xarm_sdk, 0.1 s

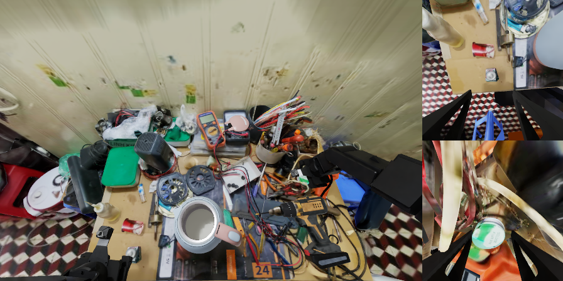R 448 -383 21, 1 0 -100, 99 13 1, 71. L 169 294 142, 25 -2 -97, -8 -100 0, 74. Base. Camera 219 27 730, 50 0 -86, -1 -100 0
right.set_servo_cartesian([447.8, -383.2, 20.5, 179.5, 0.0, 97.7])
right.set_gripper_position(600)
left.set_servo_cartesian([169.2, 294.5, 142.5, -179.9, -14.3, -4.7])
left.set_gripper_position(626)
base.move(0.0, 0.0, 0.0)

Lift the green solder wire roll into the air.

right.set_servo_cartesian([444.7, -382.3, 18.6, 180.1, -0.2, 97.7])
right.set_gripper_position(609)
left.set_servo_cartesian([170.0, 294.0, 142.9, -179.9, -14.3, -4.7])
left.set_gripper_position(633)
